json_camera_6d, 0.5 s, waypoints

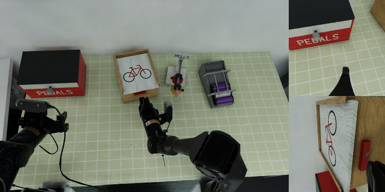R -6 17 880, -25 -65 72, 8 73 68, 0. L -293 59 710, 7 -34 94, 99 14 -2, 59. Camera 909, 4 -42 -91
{"right": {"position": [-0.006, 0.017, 0.880], "rotation": [0.965, -0.228, 0.131, 0.079, 0.726, 0.683], "gripper": 0.000}, "left": {"position": [-0.293, 0.059, 0.710], "rotation": [0.119, -0.930, -0.348, 0.990, 0.136, -0.024], "gripper": 0.059}}

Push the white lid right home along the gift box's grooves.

{"right": {"position": [-0.006, 0.015, 0.874], "rotation": [0.965, -0.216, 0.148, 0.056, 0.722, 0.690], "gripper": 0.000}, "left": {"position": [-0.293, 0.059, 0.710], "rotation": [0.121, -0.930, -0.347, 0.990, 0.138, -0.024], "gripper": 0.060}}
